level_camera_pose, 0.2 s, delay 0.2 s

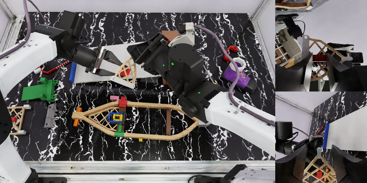R 7 483 375, -47 19 86, 60 78 16, 48. L -43 527 335, 86 50 -10, 34 -42 84, 26. Camera 724, 1 89 45, 100 -1 0
R502621344453519586560578516048 L489632334586550490534458584026

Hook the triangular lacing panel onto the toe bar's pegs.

R512622331457528586562579505048 L489632334586550490534458584013
